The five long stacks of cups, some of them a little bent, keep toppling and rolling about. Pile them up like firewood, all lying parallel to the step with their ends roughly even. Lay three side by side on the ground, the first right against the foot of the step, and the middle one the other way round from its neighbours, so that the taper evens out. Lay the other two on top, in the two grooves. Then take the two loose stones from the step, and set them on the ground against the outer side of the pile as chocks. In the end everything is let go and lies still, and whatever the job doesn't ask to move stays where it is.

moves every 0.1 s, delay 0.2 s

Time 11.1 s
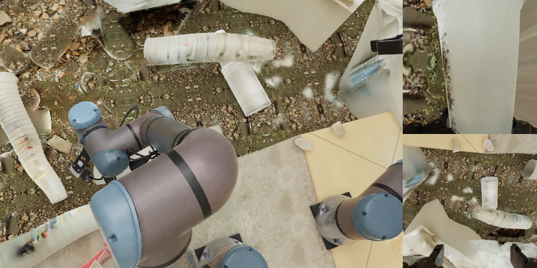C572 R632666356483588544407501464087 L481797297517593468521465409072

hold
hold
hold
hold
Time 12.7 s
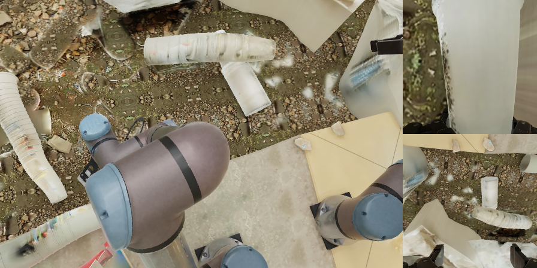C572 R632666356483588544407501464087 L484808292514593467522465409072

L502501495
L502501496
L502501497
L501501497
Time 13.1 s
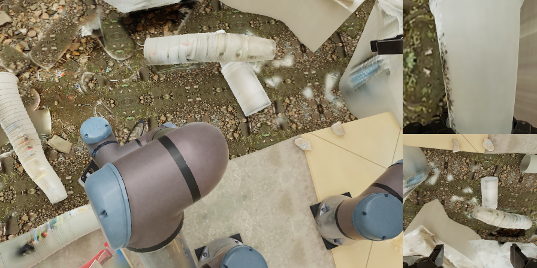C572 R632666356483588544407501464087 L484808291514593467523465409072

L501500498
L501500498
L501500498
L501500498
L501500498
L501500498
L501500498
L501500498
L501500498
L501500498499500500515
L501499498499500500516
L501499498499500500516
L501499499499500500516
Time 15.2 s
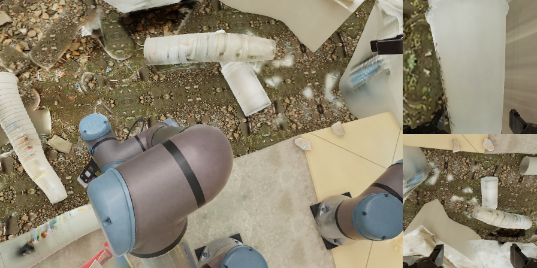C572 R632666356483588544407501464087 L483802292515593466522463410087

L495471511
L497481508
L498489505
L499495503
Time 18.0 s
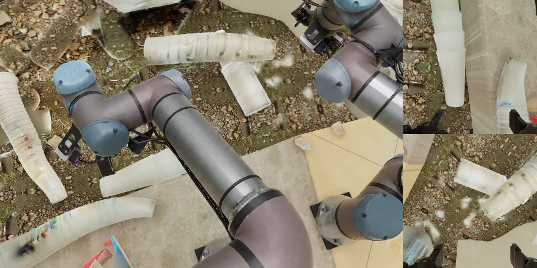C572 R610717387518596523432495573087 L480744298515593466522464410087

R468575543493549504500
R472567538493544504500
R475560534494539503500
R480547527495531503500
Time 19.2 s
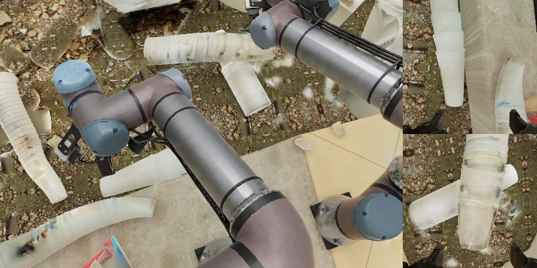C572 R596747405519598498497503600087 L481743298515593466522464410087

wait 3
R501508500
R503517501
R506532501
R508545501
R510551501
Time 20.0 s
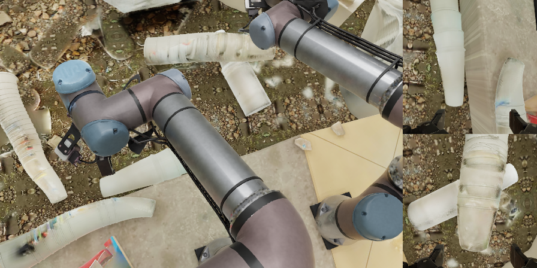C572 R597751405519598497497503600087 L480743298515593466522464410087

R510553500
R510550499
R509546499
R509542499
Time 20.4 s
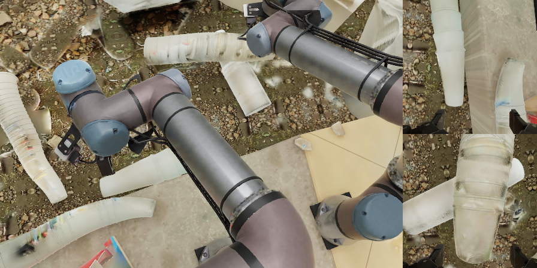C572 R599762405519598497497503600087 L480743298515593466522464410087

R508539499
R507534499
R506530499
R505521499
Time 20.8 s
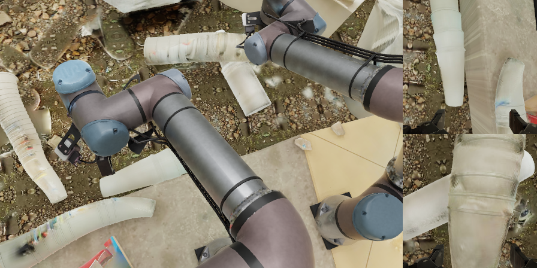C572 R601772405519598497497503600087 L480743298515593466522464410087

R503514499
R502508499
R501504499
R501502499
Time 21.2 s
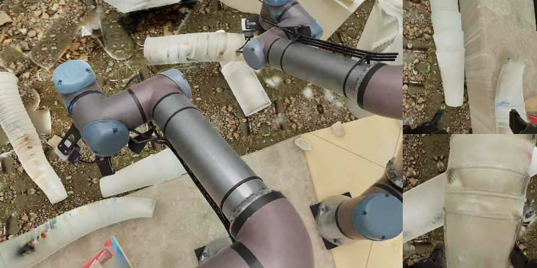C572 R602777405519598497497503600087 L480743298515593466522464410087

hold
hold
hold
hold
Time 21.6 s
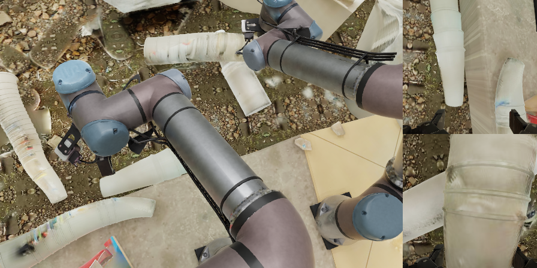C572 R602777405520598497497503600087 L480743298515593466522464410087

R500499500500500500460
R500499500500500500460
R499499501500500500460
R499499501
R499499501500500500460
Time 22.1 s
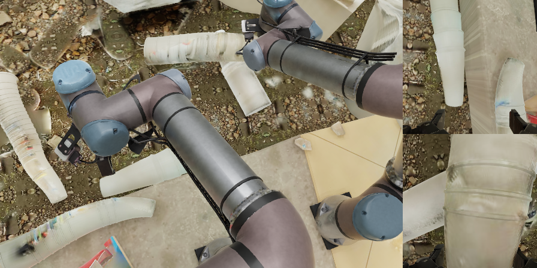C572 R602778405520598497497503600077 L480743298515593466522464410087

R499499501500500500460
R499499501500500500460
hold
hold
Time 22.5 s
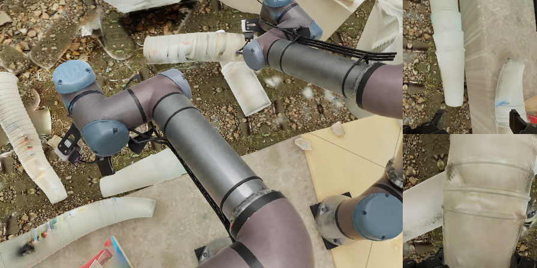C572 R602777405520598497497503600077 L480743298515593466522464410087

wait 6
R501491499
R501481499
R499469497
R497458497
R490463490500498502490
R485471484500496503490
R474489472499494506490
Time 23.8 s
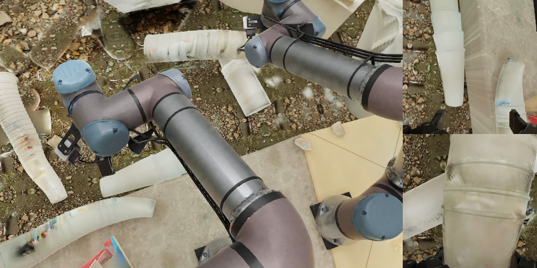C572 R602770404520598497497504600077 L480743298515593466522464410087

R466505461499491508490
R453514446499488510490
R443518435499486512490
R436518427498484514490
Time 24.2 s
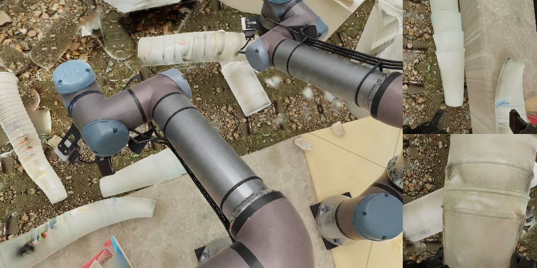C572 R595768397515599497491504600077 L480743298515593466522464410087

R433517422498483514490
R435523424498483514490
R438528427498484513490
R443542433498485512490
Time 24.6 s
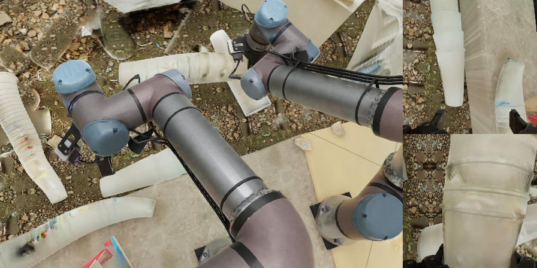C572 R580773380505600497478504597077 L480743298515593466522464410087

R448553439499487511490
R456558447499489510490
R463558455499490508490
R472548465499493506490
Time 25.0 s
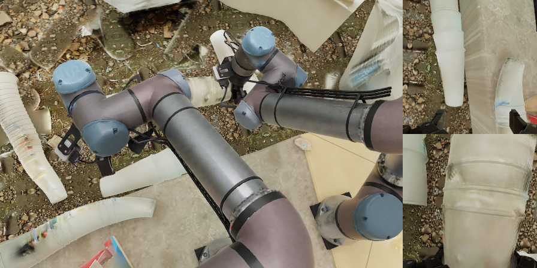C572 R565785363494600496465502594077 L480743298515593466522464410087

R479539473499494505490
R487526482499496503490
R492516489499498502490
R496509494
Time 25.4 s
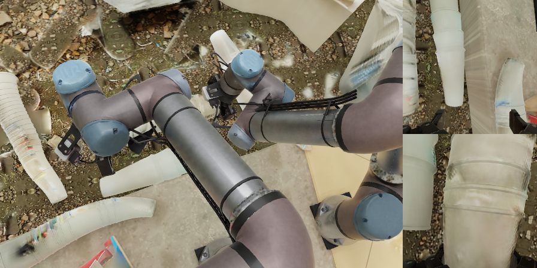C572 R559794357490599495460500592077 L480743298515593466522464410087

R498505497
R499503498
R500502499
hold
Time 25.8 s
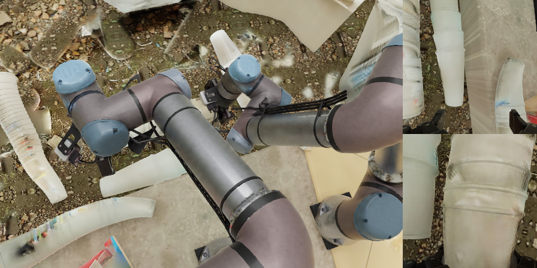C572 R558796355489599495460501591077 L480743298515593466522464410087

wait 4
R501507497
R502515495
R503525491500499499490
R504533489
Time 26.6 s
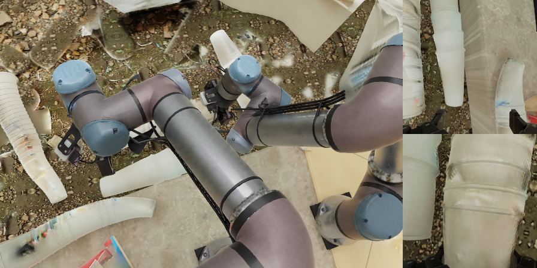C572 R559797355489599494460501591077 L480743298515593466522464410087

R505531486
R506526484
R506519483
R506513484
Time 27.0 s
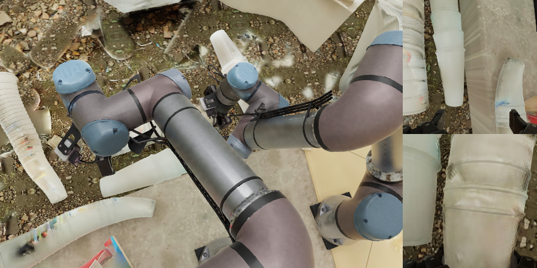C572 R559804352490599494459501591077 L480743298515593466522464410087

R505508485
R505506486
R505504487
R504503487
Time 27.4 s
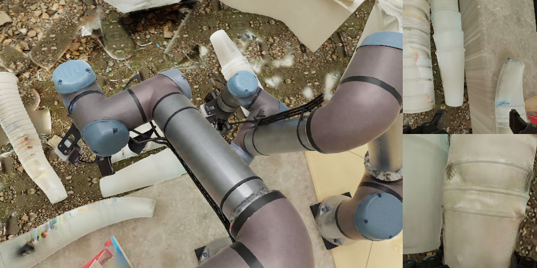C572 R561807348490599494459501591077 L480743298515593466522464410087

R503502491
R502502494
R502501495
R501501495
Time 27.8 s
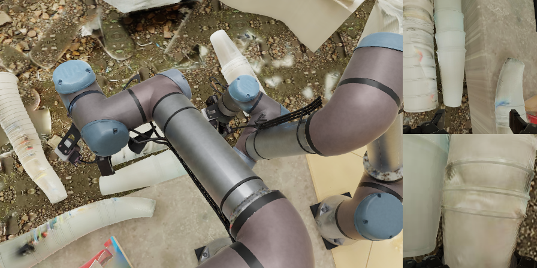C572 R562808346490599495459500591077 L480743298515593466522464410087

R501501496
R501501496
R501501496
R500501496
R500501496
R500501497
R500501497
R500501497
R500501497
R500501496
R500500496500499500514
R501500497500499500511
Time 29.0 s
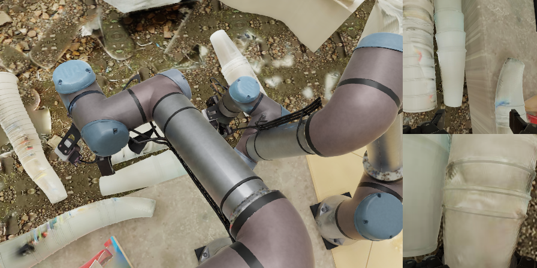C572 R562808346490599495459500591077 L480743298515593466522464410087

R500499497500499500511
R501499497499500500511
R500498499500500500507
R500497500
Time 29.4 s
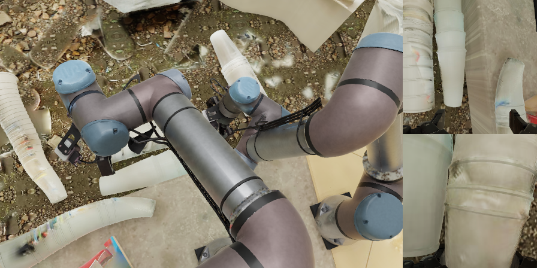C572 R562808345490599495459501591087 L480743298515593466522464410087

R501486501
R502476502
R503462502
R505451503
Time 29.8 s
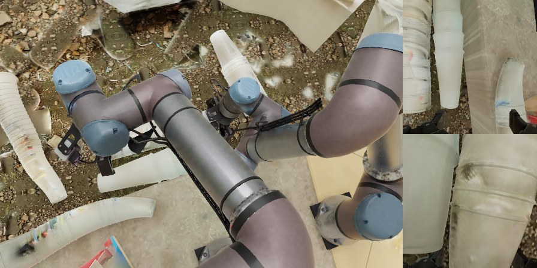C572 R562807345490599495459501591087 L480743298515593466522464410087

R505451503
R505455503
R504468503
R502479502
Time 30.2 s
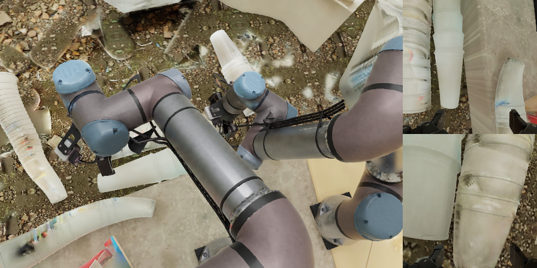C572 R563796345490599495459501591087 L480743298515593466522464410087

R501488502
R501493501
R500496501
R500497501
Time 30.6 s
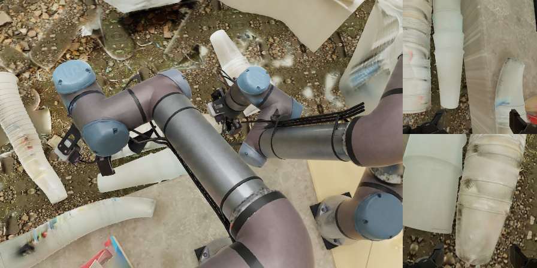C572 R564791346490599495459501591087 L480743298515593466522464410087

R500498501
hold
hold
hold
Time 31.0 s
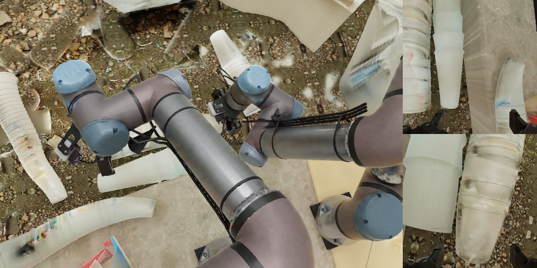C572 R564791346490599495459501591087 L480743298515593466522464410087

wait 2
R502493501 L506502507500502501500
R503484501 L511504514500504501500
R515473505 L523508529500509502500
R526465509 L533512541500513503500
R546459516 L545516555500518504500
R562455521 L553520565500521505500
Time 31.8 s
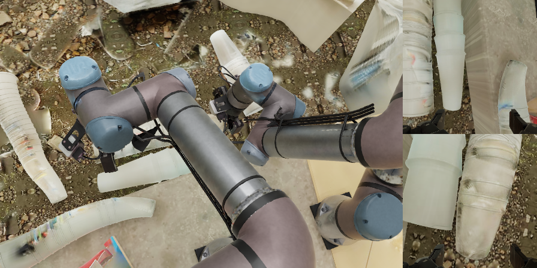C572 R567785347490599495459500591087 L485745304511593466517464408087

R574453524 L560522572500524505500
R582452527 L564524577500525506500
R586451528 L566524579500526506500
R588451528 L567524581500527506500
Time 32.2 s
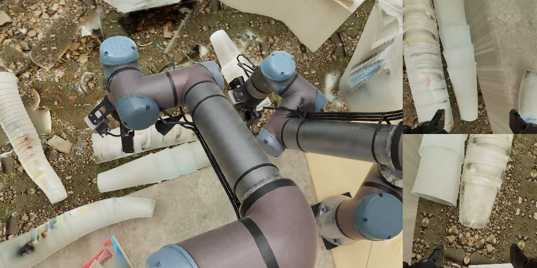C572 R580775352490599495459500591087 L497749318502593465503464407087

R589451528 L568524583500527506500
R589450528 L568524583500527506500
R589450529 L568525583500527506500
R589449529 L568525583500527505500
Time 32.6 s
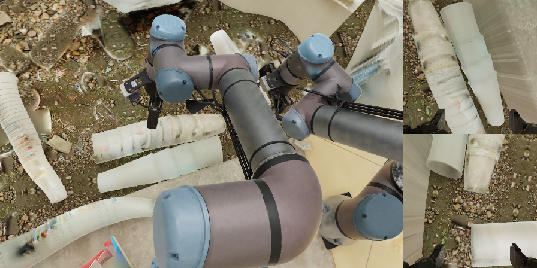C572 R604762360490599495459500591087 L514756340488593466482464408087

R589449529 L568525583500527505500
R589449529 L569525584500527505500
R589449529 L569525584500527506500
R589449529 L569525584500527506500
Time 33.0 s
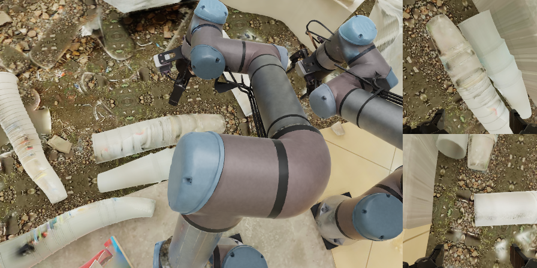C572 R623752367490599495459501591087 L528761357478593469466463414087

R589449529 L569525584500527506500
R589449529 L569524583500527506500
R586451528 L568524583500527506500
R583453527 L568525583500527506500
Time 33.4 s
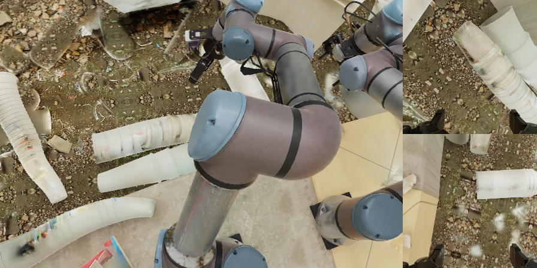C572 R647738375490599495459500591087 L547767379466591476448461424087

R573459524 L568525583500527506500
R565465521 L569525583500527506500
R551472517 L567524580500526506500
R540479513 L564523578499525506500
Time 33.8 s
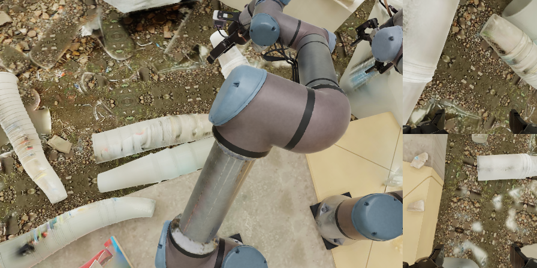C572 R663728380490599495459500591087 L561772397458589484436458436087

R526486509 L557521569499523505500
R516492505 L550519561499520504500
R508496503 L540515548500516503500
R504499501 L531512537500512503500
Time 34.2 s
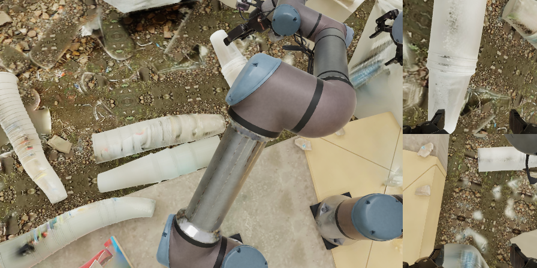C572 R672723383490599495459500591087 L575778415452587492426455450087

L521508524500508502500
L513505514500505501500
L507503508
L503502504
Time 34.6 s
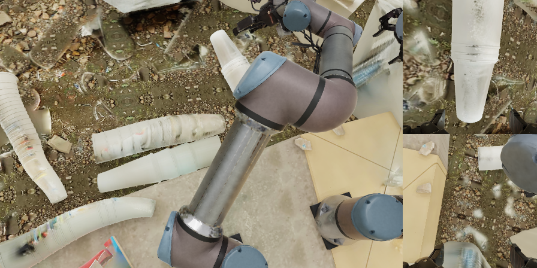C572 R673723383490599495459500591087 L582780423450586497422453457087

L501501502
hold
hold
hold
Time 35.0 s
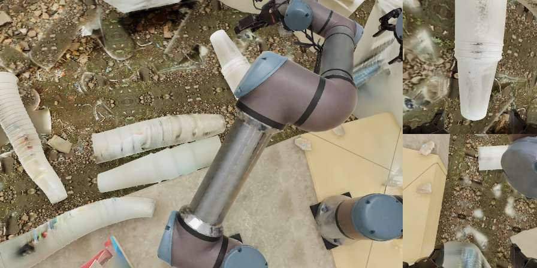C572 R673723383490599495459501591087 L583780424450586498422453458087

hold
L496508499
L492515498
L484528496501499501500
L477539494
L473544494
L472546494
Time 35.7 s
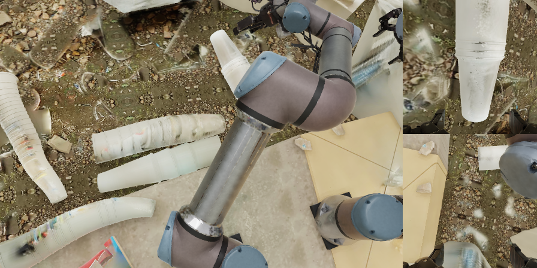C572 R673723383490599495459501591087 L581785424450586498422453458087

L473543495
L475540496
L477537497
L479534497
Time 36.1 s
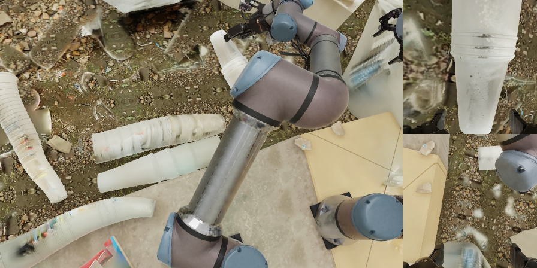C572 R673723383490599495459500591087 L575795423449586498422453458087

L481530497
L483526498
L487519498
L491512498
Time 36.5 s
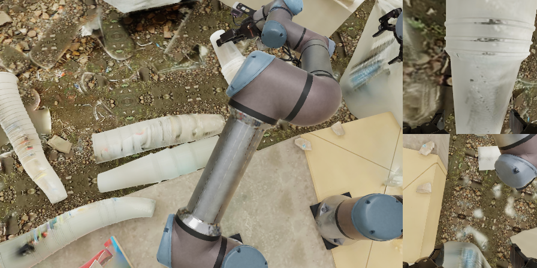C572 R673723383490599495459501591087 L570804422449586498422453458087

L494507498
L496504498
L498502499
L498501499
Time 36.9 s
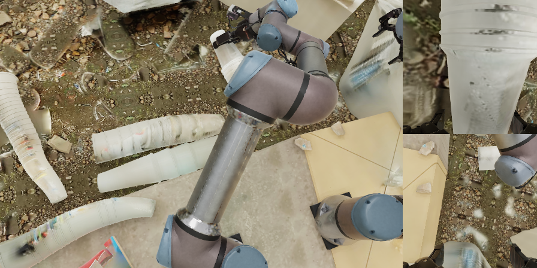C572 R673723383490599495459501591087 L569806422449586498422453458087

L498501499
hold
hold
hold
hold
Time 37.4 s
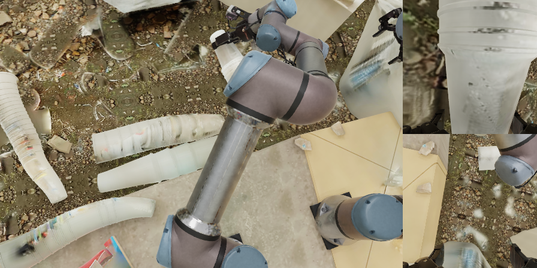C572 R673723383490599495459500591087 L568806422449586498423453457087

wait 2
L501499500500500500460
L501500500500500500460
L501500500500500500460
hold
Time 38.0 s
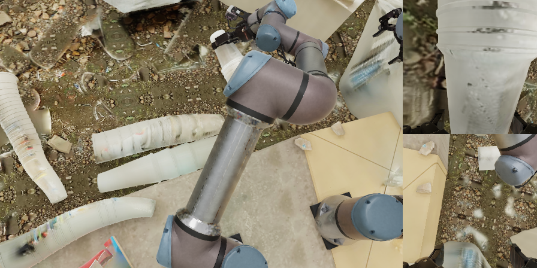C572 R673723383490599495459500591087 L568806422449586498423453458087

L501500500500500500460
L501500500500500500460
L501500500500500500460
L501500501500500500460
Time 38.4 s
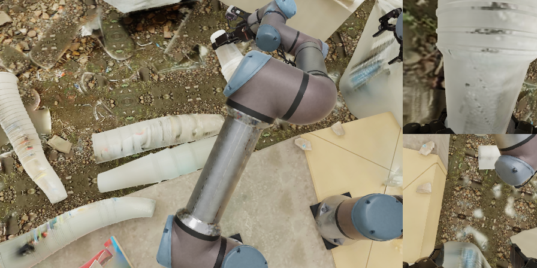C572 R673723383490599495459500591087 L568806422449586498423453458074

L501499501
hold
hold
hold
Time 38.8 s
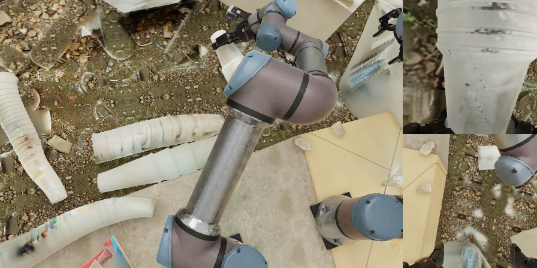C572 R673723383490599495459501591087 L569806422449586498423453458074

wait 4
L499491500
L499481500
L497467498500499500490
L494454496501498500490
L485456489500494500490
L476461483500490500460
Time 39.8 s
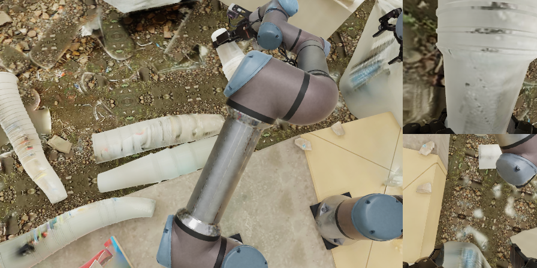C572 R673723383490599495459501591087 L568800422449586498423453457067

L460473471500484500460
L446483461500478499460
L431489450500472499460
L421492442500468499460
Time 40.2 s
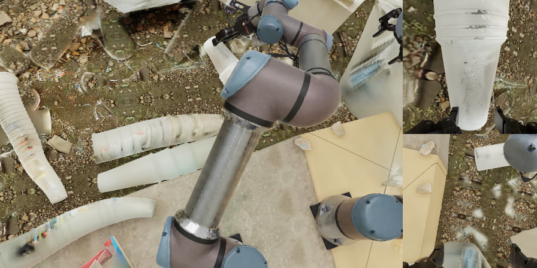C572 R673723383490599495459501591087 L560792416450586492428453448041

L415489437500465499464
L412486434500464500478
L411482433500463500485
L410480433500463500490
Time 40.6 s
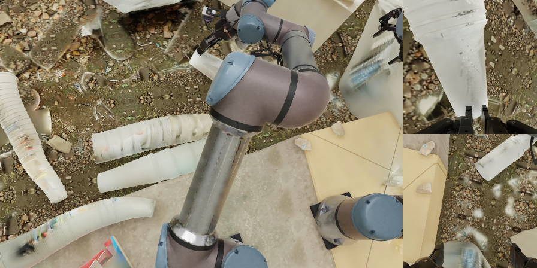C572 R673723383490599495459501591087 L543791404454586480442454433009

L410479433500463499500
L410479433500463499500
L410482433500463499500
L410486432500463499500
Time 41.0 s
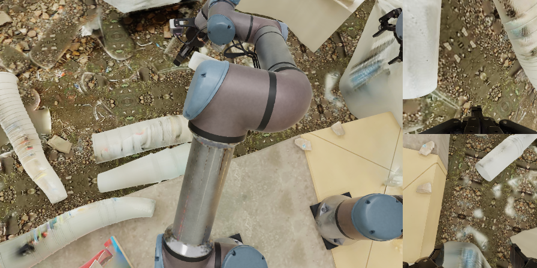C572 R673723383490599495459501591087 L521786389462587467465454418000

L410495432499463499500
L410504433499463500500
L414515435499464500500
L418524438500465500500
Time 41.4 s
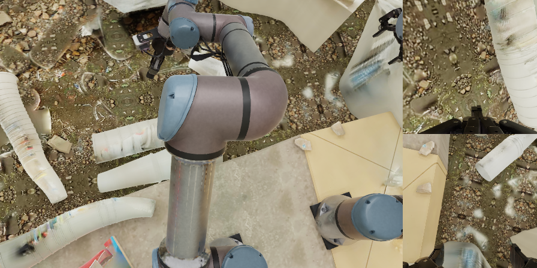C572 R673723383490599495459501591087 L499784373475587457491453412000

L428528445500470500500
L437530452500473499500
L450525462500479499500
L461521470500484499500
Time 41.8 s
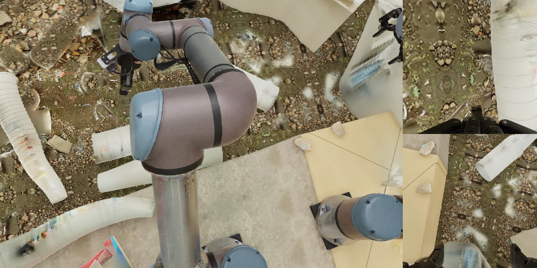C572 R673723383490599495459501591087 L480789359488587451516453413000

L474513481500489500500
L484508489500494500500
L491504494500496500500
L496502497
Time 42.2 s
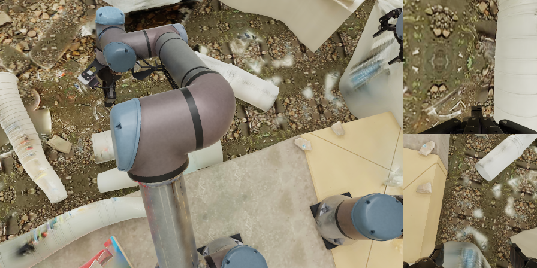C572 R673723383490599495459501591087 L472794353495587450526453416000

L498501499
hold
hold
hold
